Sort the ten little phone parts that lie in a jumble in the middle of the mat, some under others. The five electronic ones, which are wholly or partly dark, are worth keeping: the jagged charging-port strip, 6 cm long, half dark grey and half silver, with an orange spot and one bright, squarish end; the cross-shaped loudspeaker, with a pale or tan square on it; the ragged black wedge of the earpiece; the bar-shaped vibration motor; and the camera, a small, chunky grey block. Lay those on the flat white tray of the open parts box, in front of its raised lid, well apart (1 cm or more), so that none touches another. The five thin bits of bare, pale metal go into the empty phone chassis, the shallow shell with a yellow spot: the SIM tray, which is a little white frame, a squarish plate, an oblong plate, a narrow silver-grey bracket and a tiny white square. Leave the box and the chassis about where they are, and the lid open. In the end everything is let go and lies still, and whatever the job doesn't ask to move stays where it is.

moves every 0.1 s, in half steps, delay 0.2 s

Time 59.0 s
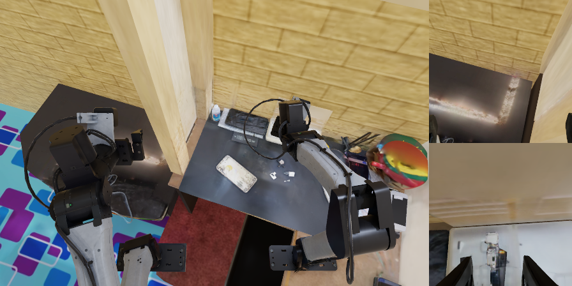C565 R564692354520577561594502467042 L443639323499554584600500501098

R483454476508530517500
R485466474506532517500
R485482460500534518500
R486478469504528516500
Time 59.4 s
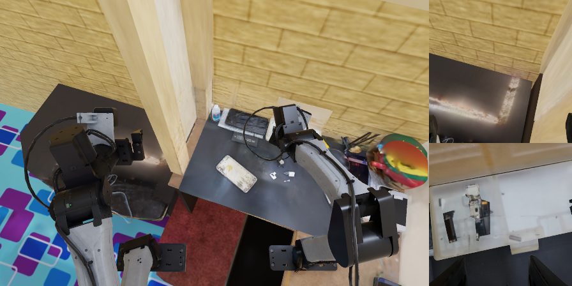C565 R563694343522585548589502455047 L443639323499554584600500501098

R487488473502530518500
R488504465494532519500
R486506471496526517500
R486514482492526519500
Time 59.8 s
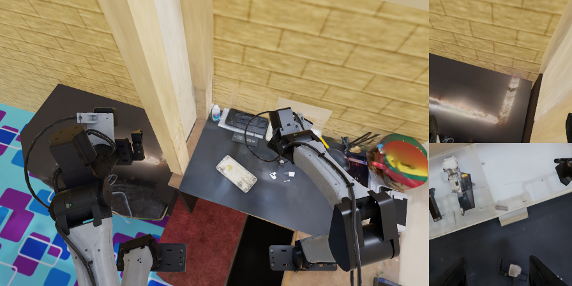C565 R562695336523589539582503443047 L443639323499554584600500501098

R488524483486528520500
R489522489488524516500
R488516503495518513500
R490504513503514510500
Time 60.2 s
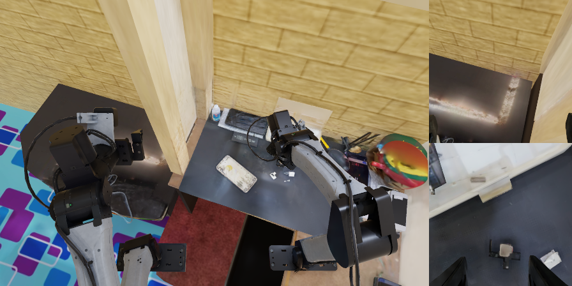C565 R560701330521594525574501433047 L443639323499554584600500501098

R492504515503510508500
R494506515503508508500
R496502515505506505500
R497502512505506505500
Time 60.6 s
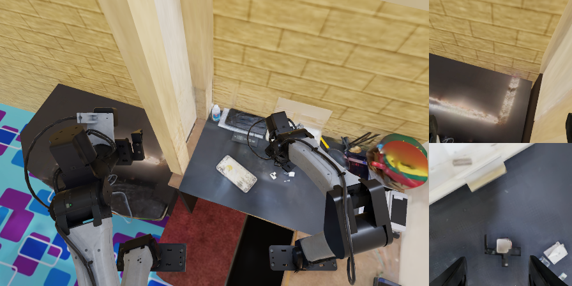C565 R559704329520595522571502430047 L443639323499554584600500501098

R497506508502506504500
R499508506500506502500
R500508504500504500500
R501504506
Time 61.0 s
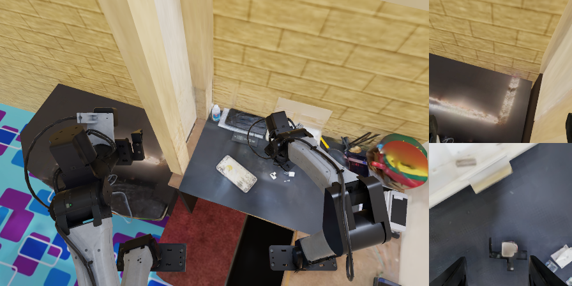C565 R559705330519596523571503429047 L443639323499554584600500501098

R501500506
R502500504
hold
hold
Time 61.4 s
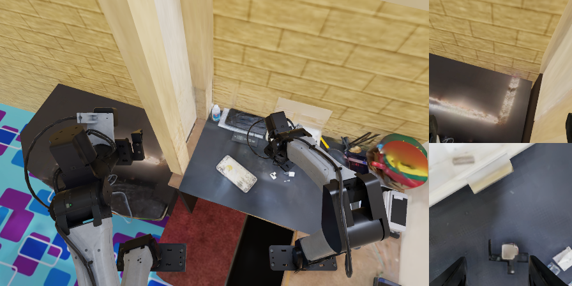C565 R559706331519596522571502429047 L443639323499554584600500501098

hold
hold
hold
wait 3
R507506493495500495500
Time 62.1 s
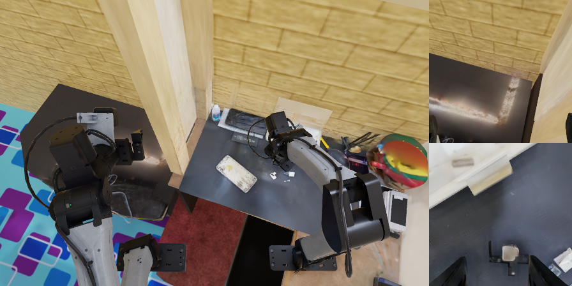C565 R559706331519596522570503429047 L443639323499554584600500501098

R513512488493502491500
R516516484491504489500
R514512486491502489500
R511512489493502493500
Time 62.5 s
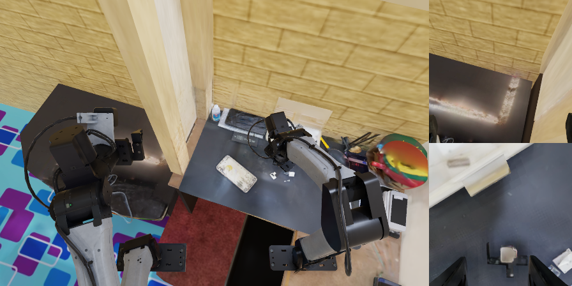C565 R560707330520596521569501428047 L443639323499554584600500501098

R507512493493500495500
R505514493493500495500
R505516491491500495500
R503514494494500497500
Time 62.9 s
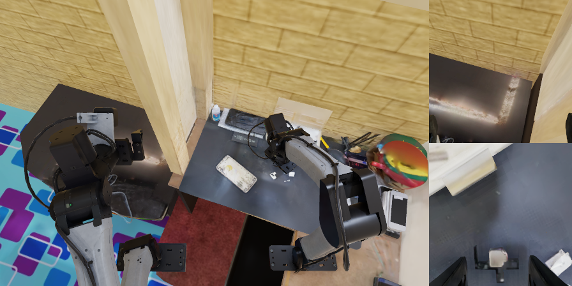C565 R561709329523596517569497427047 L443639323499554584600500501098

R503512496494500497500
R502508496
R502504498
R502504498
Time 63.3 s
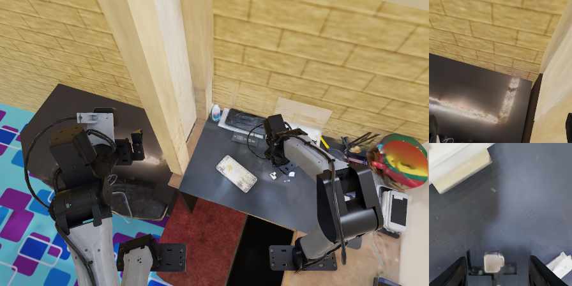C565 R561711328524596514569494427047 L443639323499554584600500501098

R502504498
R502504498
R502504498
R502504498
hold
R502502500500500498495
R502502500498500498495
R502504498498498498492
R502502498498498498492
R502502498498498498492
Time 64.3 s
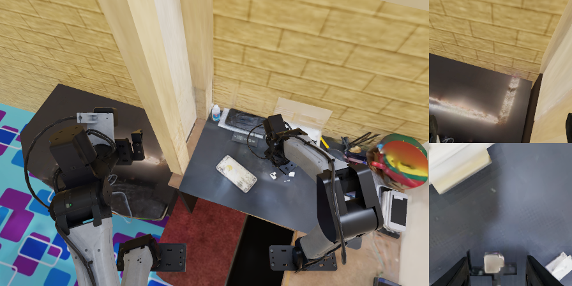C565 R561711328524596514568494427041 L443639323499554584600500501098

R502502498498498498492
R502502498498498498492
R502502498498498498492
R502502498498498498495
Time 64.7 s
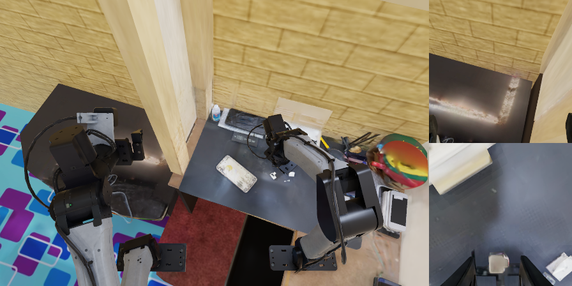C565 R561712328524596515568494427034 L443639323499554584600500501098

R502502498498498498506
hold
hold
hold
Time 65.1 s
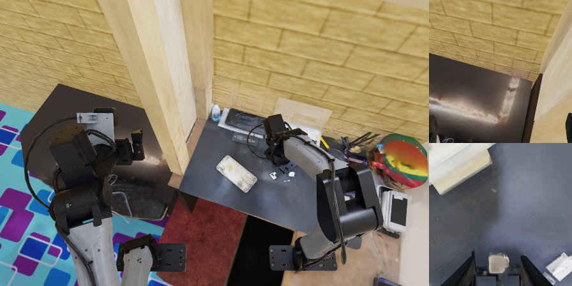C565 R561712328524596514568494427034 L443639323499554584600500501098

hold
R499472510512500501500
R498440520522500501500
R503414526528484497500
R506392532532470494500
R525392553529456490500
R543398575525450489500
R553418590525450487500
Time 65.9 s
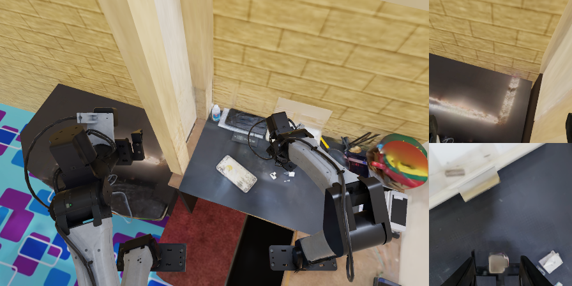C565 R563702331524594526575499434034 L443639323499554584600500501098

R544434593525448489500
R527452573519452492500
R515472561515452492500
R509486553515454492500
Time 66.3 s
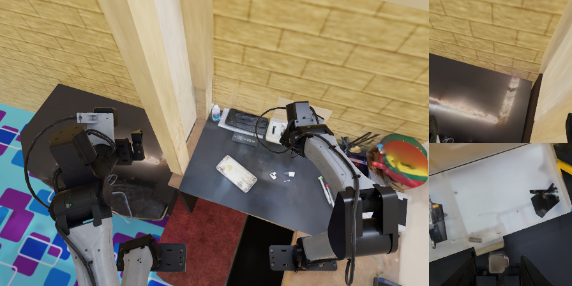C565 R572695342524590538585500447034 L443639323499554584600500501098

R505496544513458494500
R498500520506468497500
R492512503500476500500
R488512501502484502500
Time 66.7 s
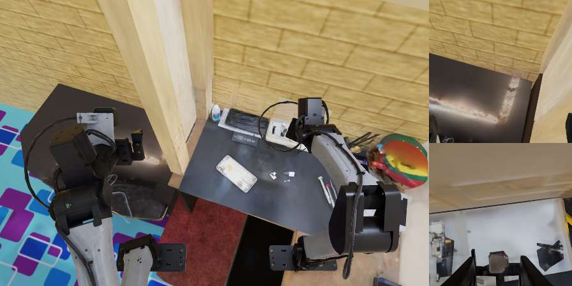C565 R576694350521585548593499463034 L443639323499554584600500501098

R488514503502488504500
R490512501502490504500
R490506503503492506500
R492504503505494505500
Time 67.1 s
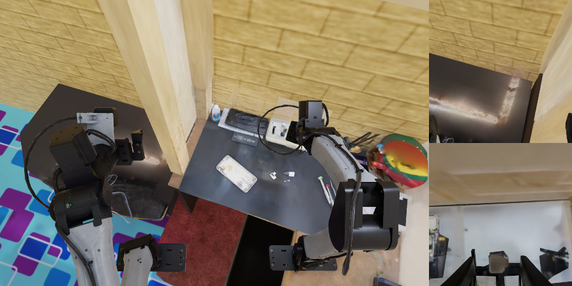C565 R576698350519585549595497468034 L443639323499554584600500501098

R491506505505494505500
R490504503502494504500
R490502501502496504500
R490496503504498503500
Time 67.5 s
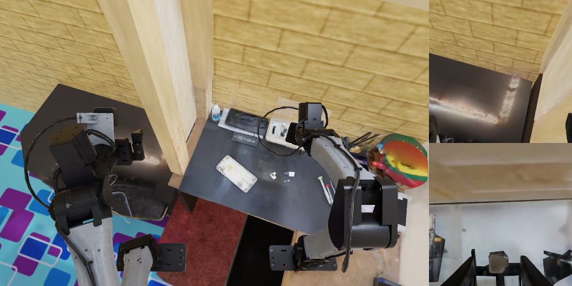C565 R576700350518585549595498469034 L443639323499554584600500501098

R490494503506498503500
R491492505506498503500
R490492503504496503500
R490490503504496503500
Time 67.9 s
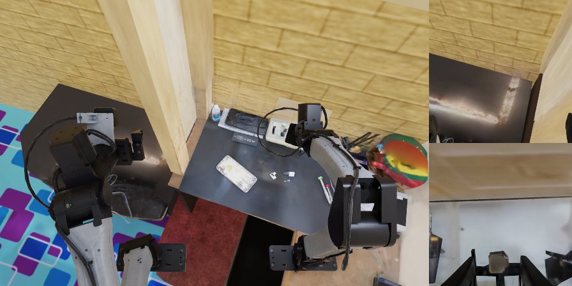C565 R576701350518586548595497469034 L443639323499554584600500501098

R490490503504496503500
R490490503504498503500
R491490505504498503500
R491490505504498503500
R490490503504496503500
R491490505504496503500
R491488505506496503500
R491490505506498503500
R490490503504498503500
R490490503504498503500
R491488505504496503500
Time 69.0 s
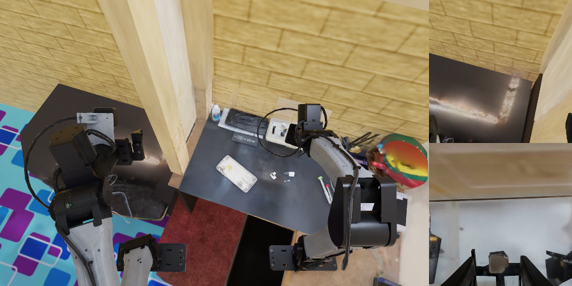C565 R576701350518586548595497469034 L443639323499554584600500501098

R490488503504496503500
R491488505504496503500
R490488503504498503500
R490488503504498503500
R491488505504498503500
R490488503504496503500
R491488505504496503500
R490488503504496503500
R490488503504498503500
R490488503504498503500
R491488505506498503514
R491486505506496503509
R491484505506496503500
R491482505506496503500
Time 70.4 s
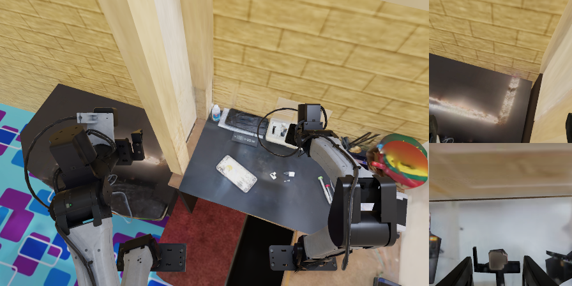C565 R576701350518586548595497469042 L443639323499554584600500501098

R491458507514498502500
R491436511520498502500
R492408513531498502500
R492386513536498502500
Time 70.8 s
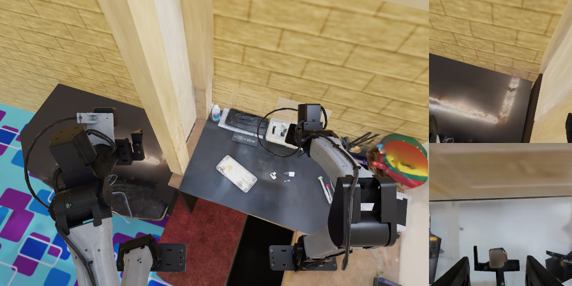C565 R576701350518585549595498469043 L443639323499554584600500501098

R490404501525512507495
R491434489512526515495
R487456479505538522492
R484450486509546525492
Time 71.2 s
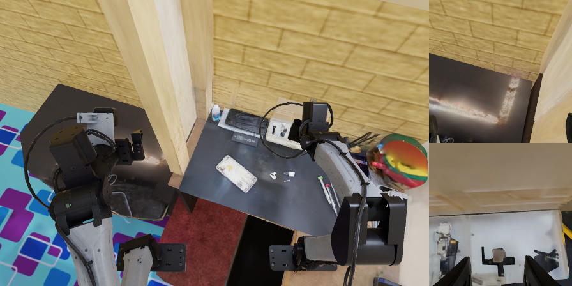C565 R576691349519582555594501467040 L443639323499554584600500501098

R482450484511550527492
R482450484513552527495
R484454482513554527500
R484454484513554527500
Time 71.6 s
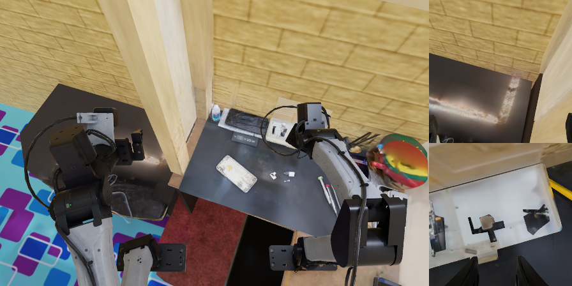C565 R575693341522588542585504447029 L443639323499554584600500501098

R484458484513554527500
R482462484513554527500
R480468484513554527500
R478470485514554529500
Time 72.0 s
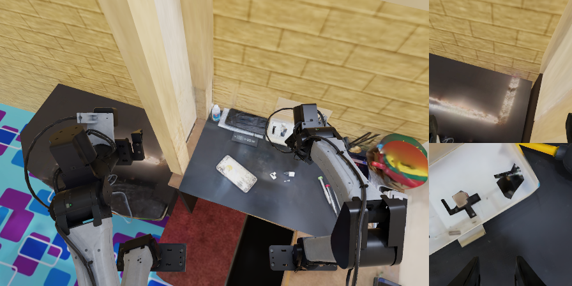C565 R574694334523593530567507426028 L443639323499554584600500501098

R476474485512554529500
R474480483510552531500
R474486485510552531500
R474494483508552531500
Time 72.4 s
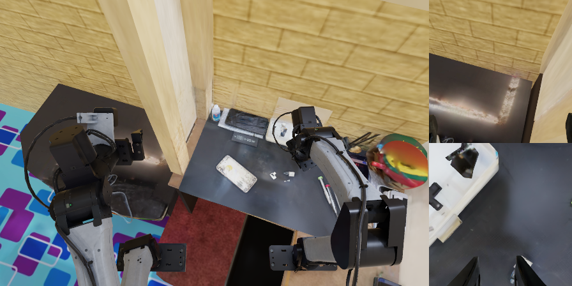C565 R573696327521596519542509410028 L443639323499554584600500501098

R476502483504552532500
R479510480500554532500
R484516482496554533500
R484520486494554531500
